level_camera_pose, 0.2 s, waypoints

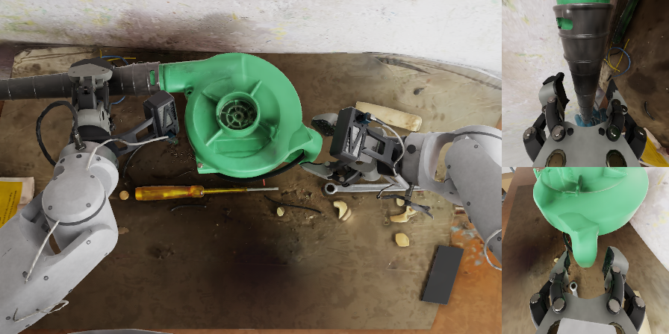R 91 918 276, -89 39 24, 26 0 96, 63. L -227 870 356, -7 44 89, 4 90 -44, 71. Camera 1014, 0 97 26, 100 0 0
R523729319411539524526500596063 L443717339493544589504590456071

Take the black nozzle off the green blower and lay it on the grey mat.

R522730319411539524526500597058 L444718340494544590504590456066
